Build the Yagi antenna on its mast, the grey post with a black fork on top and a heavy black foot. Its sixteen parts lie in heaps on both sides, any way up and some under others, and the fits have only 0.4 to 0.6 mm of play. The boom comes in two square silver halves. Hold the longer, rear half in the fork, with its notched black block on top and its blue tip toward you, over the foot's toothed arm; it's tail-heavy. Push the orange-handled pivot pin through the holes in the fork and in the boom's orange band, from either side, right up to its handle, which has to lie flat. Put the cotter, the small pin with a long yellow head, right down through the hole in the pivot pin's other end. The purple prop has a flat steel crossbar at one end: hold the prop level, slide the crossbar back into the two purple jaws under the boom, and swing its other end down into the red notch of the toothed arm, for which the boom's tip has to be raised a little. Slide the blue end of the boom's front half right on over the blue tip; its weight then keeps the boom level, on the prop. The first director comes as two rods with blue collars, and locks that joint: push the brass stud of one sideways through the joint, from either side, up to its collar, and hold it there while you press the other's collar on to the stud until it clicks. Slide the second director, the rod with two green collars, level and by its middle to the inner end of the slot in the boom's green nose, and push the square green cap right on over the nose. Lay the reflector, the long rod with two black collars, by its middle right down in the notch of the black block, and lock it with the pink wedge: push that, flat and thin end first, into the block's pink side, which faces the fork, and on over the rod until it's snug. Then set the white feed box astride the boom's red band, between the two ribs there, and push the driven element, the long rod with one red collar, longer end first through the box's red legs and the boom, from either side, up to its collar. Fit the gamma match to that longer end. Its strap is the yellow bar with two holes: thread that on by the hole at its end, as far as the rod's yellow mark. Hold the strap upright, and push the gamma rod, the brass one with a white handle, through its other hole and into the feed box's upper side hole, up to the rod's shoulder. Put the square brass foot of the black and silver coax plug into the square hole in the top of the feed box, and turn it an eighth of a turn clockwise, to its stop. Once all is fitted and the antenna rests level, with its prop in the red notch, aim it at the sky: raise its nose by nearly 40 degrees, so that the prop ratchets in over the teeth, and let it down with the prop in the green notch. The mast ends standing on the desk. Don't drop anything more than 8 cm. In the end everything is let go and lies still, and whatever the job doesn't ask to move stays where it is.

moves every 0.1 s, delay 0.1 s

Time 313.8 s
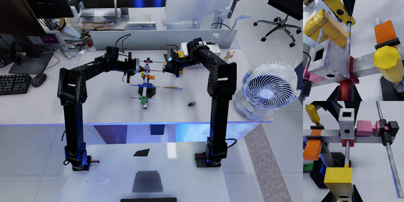C556 R508670422413548505507502600016 L482673424587544522494553415014

R498501501
R498501501
R497501501
R497501501
R497501501
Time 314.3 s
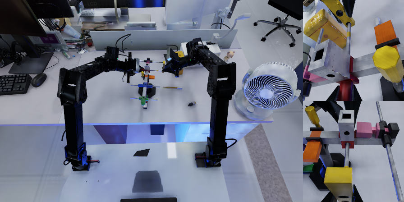C556 R507670422413548505507502600016 L482673424587544521494553415013

R497501501
R497501501
R496501501
R497502501
R499502501
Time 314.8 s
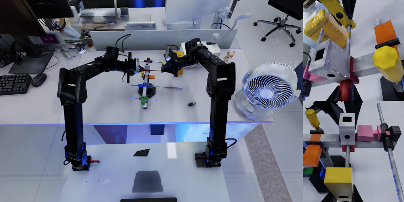C556 R505670422412548505507502600016 L482672424588543521494553415013

R500502501
R501501501
R501502501
R501502501
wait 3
R498501501
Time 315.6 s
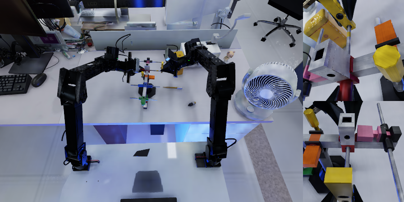C556 R505670422413548505507502600016 L482673424587544522494553415013

R496500501 L500500500500501500490
R494500501
R493500501
R493499501
R493499501
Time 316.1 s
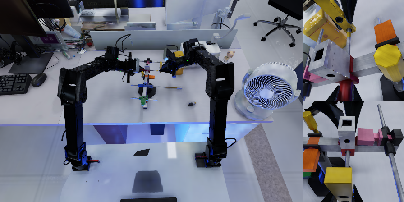C556 R502670422413549505507502600016 L482673424587544521494553415013

R494499501
R494499501
R493499501
R493499501
R495499501
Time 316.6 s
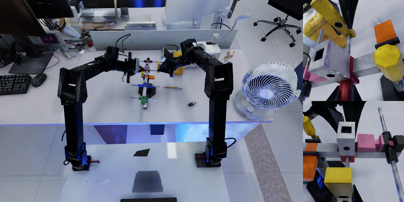C556 R499670422413549506507501600016 L482673424588544521494553415013

R498500501
hold
hold
L500500499500500500516
L500500499500500500516
L500500500500500500513
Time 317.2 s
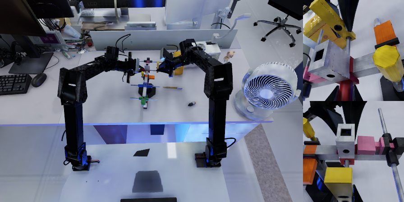C556 R499670423413549506507501600016 L482672424588543520493553415027

L499502501
L499502501
R499498499 L499502501
L499502501
hold
hold
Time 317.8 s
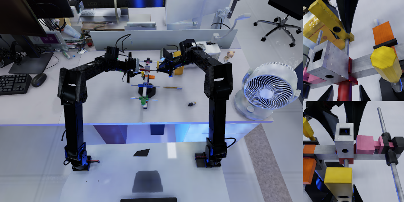C556 R499670423413549506508501600016 L482673424588543520494553415028

L490495499
L480490497
L484473492490501498500
L495460488481502496500
L513458488473503494500
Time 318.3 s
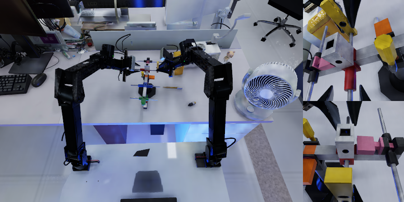C556 R499670422413549506507501600016 L477664423588544518494546412028

L524466492469503495500
L529485496469502497500
L529494498472502498500
L529501497475502498500
L529505493477501499500
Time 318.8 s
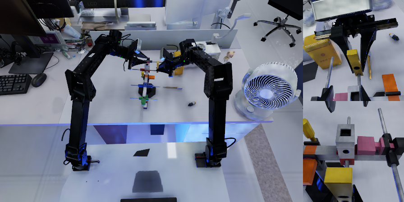C556 R499670422413549506507501600016 L490655425591541499494512401028

L526507492484501499500
L522507492492501499500
L512503496497500499500
L504498499
L499492501
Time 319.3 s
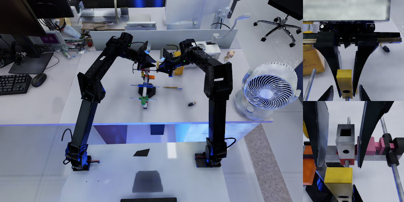C556 R499670422413549506507501600016 L499660423591541492493498400028

L499492500
L499495500
L499495500
L499496500
L499498500
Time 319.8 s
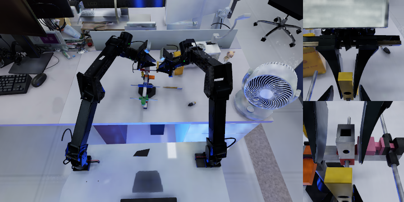C556 R499670422413549506507501600016 L498658423591540493493499400028

hold
hold
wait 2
L503501500
L507502499
L509503499
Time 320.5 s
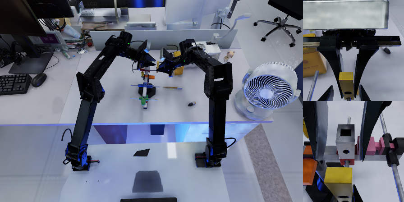C556 R499670422413549506507501600016 L498658423591540494494499400028

L510504499
L507504500
L506505501
L507507501
L506508501
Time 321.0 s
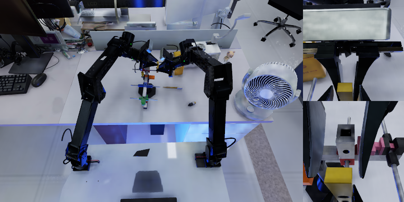C556 R499670422413549506507501600016 L502658423592539494493499400028

L504508500
L502507501
L501505501499500501471
L501505501499500501471
L501506500498500501484
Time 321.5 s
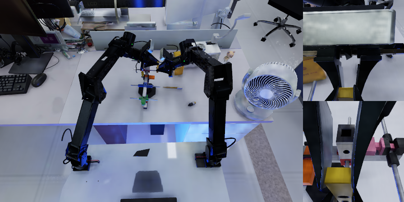C556 R499670422413549505507502600016 L503658423592539494493500400016

L500506500498500501485
L500506500499500501485
L500505500
L500505500
L499505500
L499504500
L499504501
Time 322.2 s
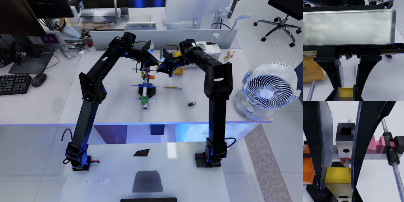C556 R499671422413550506508502600016 L503659423592539493493499400015

L499503501
L499503500
L499503500
L500503500
L500502500
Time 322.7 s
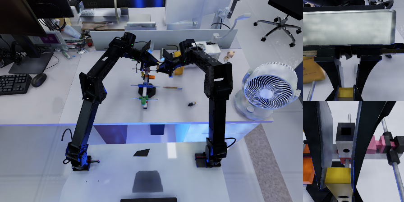C556 R499671422413550506508502600016 L503659423592539493493499400015

L500502500
L500502500
L500502501
L500502500
hold
L500502500
hold
